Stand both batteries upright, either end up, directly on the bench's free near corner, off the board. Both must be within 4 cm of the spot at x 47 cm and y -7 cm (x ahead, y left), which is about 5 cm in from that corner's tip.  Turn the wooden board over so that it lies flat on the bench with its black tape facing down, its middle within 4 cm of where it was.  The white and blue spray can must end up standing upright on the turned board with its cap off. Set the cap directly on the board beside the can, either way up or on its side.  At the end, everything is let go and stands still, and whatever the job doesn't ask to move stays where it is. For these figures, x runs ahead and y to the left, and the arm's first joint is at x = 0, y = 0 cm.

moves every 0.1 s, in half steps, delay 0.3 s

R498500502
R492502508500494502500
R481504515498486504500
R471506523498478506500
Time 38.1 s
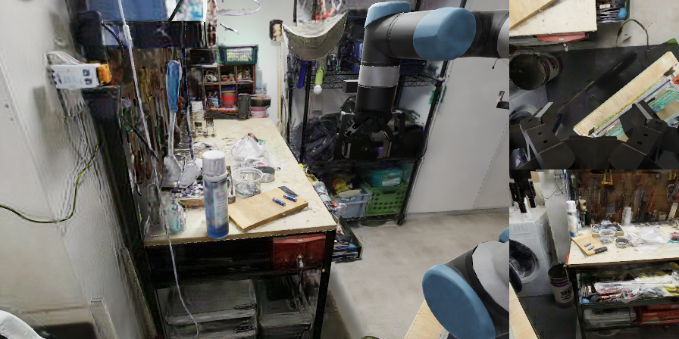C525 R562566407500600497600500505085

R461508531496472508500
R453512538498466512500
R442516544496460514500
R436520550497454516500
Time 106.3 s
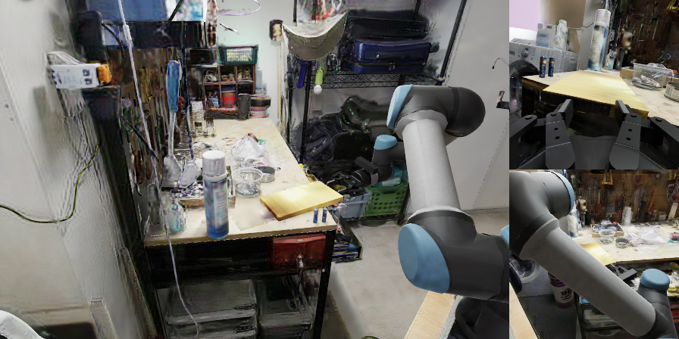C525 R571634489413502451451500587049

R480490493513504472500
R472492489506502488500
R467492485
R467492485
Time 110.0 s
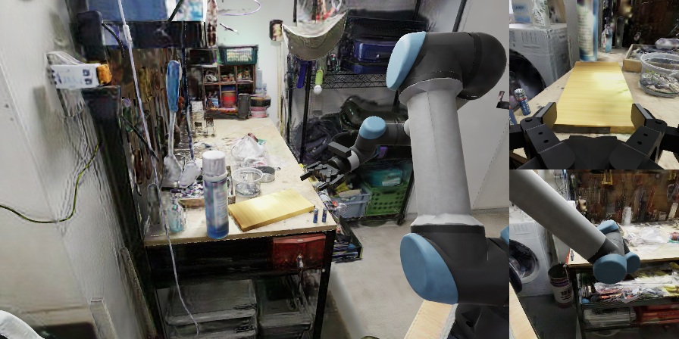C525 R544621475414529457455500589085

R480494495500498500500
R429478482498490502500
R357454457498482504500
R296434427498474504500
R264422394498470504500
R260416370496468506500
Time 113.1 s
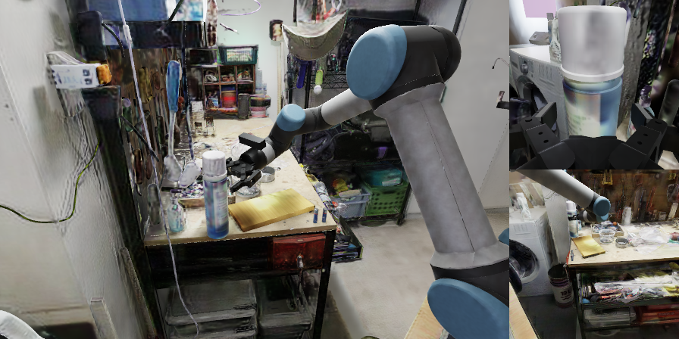C525 R471598433431522431430500571085

R496498492
R496496494
R496496494
R496496494
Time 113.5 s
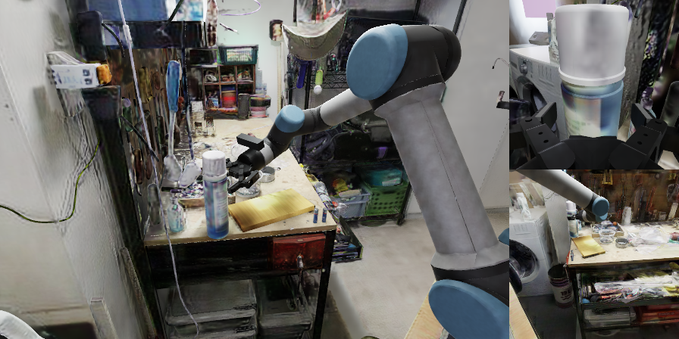C525 R470598432431522431430500571085

R496498494
R496498494
R498498494
R498496494
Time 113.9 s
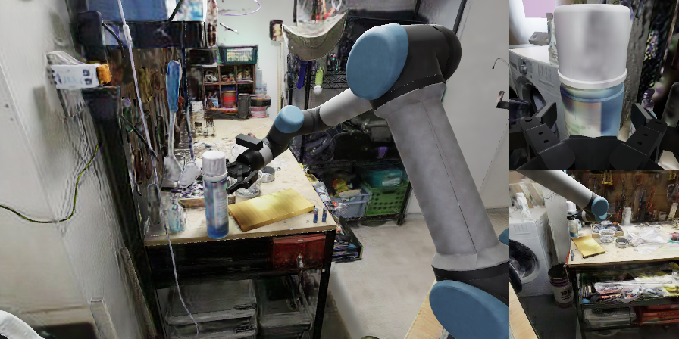C525 R469598431431522431430500571085

R498496494500502500500
R496496494
R496498494
R496498494
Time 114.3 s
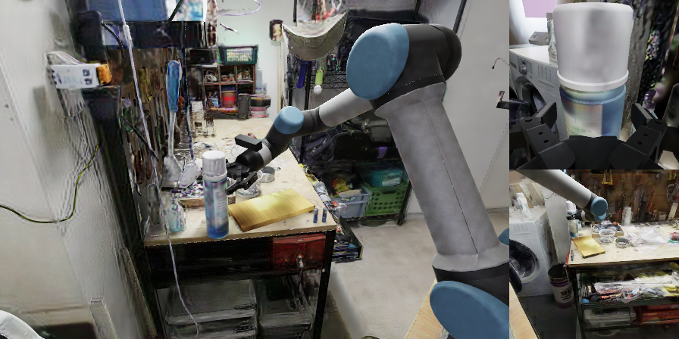C525 R469598430431522432430500571085

R498498494
R498498496
hold
hold
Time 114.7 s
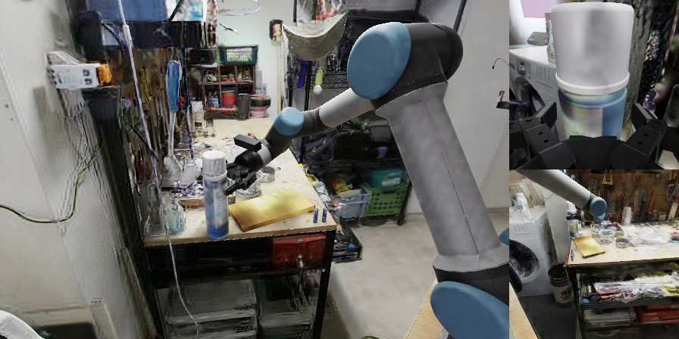C525 R468598430430522432430500572085

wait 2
R500498500500500500460
R500498500500500500460
R500498500500500500460
R500500500500500500460
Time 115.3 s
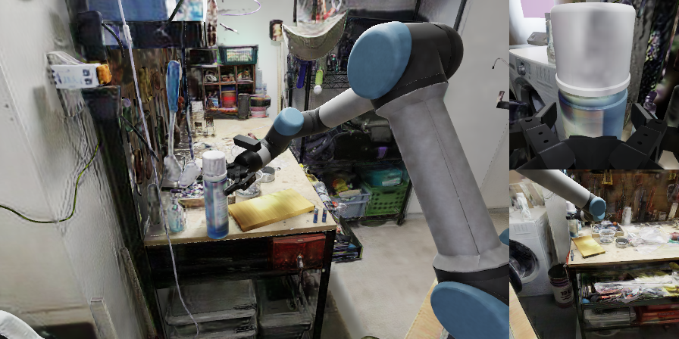C525 R468598429430522432430500572083

R500500500500500500460
R500500500500500500460
R500500500500500500460
hold
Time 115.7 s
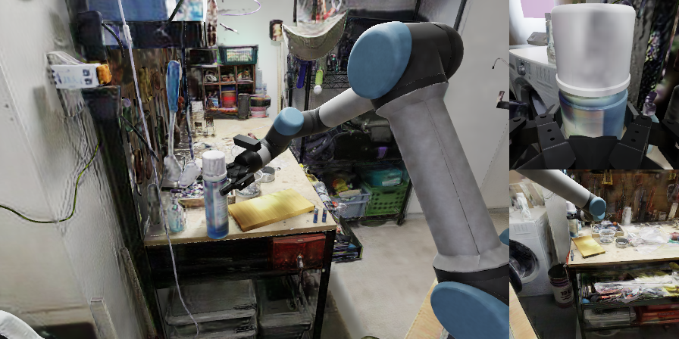C525 R468597429430522432430500572064

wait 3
R500488500
R500476500
R500448500
R500428500
R500444500
R500474500
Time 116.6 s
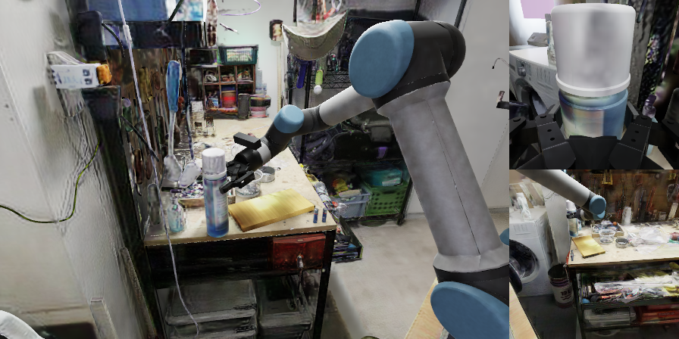C525 R468594429430522432430500572064

hold
hold
R515502519
R558508560502500498490
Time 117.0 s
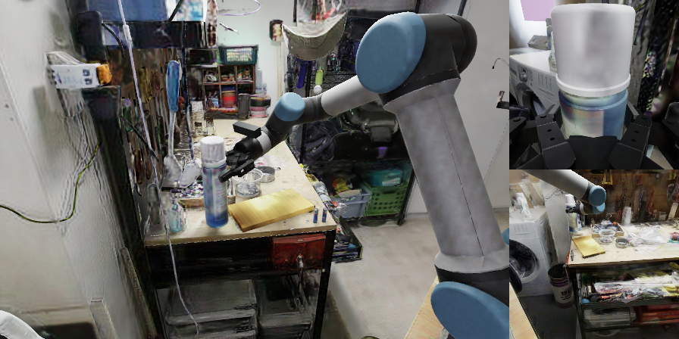C525 R468587429430522432430500572064

R610514606
R650516627
R652510615498500502490
R615506578
R559504538
